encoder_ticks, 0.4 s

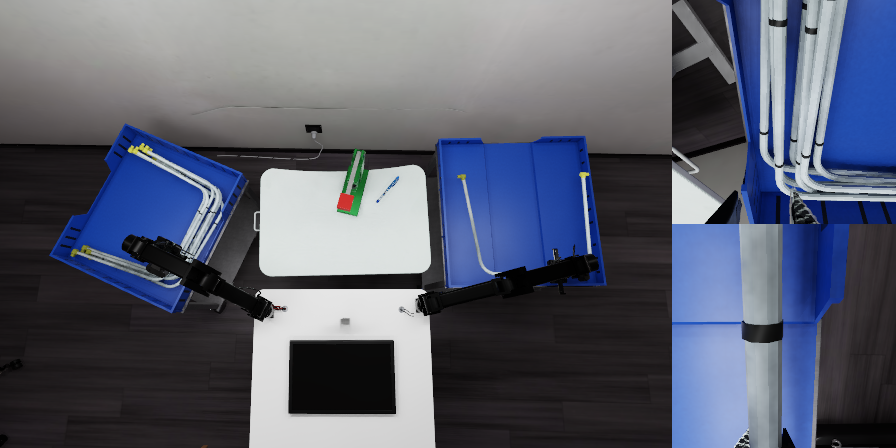R joints -76 150 135 -69 1 13, 108 -817 82, -3 -12 -99, -100 1 3, 13. L joints 63 119 104 -73 23 -90, 248 633 186, 26 -13 -96, 45 89 0, 25. Camera 6 3 1712, 20 1 -98, -3 -100 -2
1180,3754,3586,1263,2064,2195,13,2769,3401,3226,1215,2307,1024,25

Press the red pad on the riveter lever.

1178,3753,3602,1252,2046,2194,0,2768,3407,3226,1212,2302,1020,26
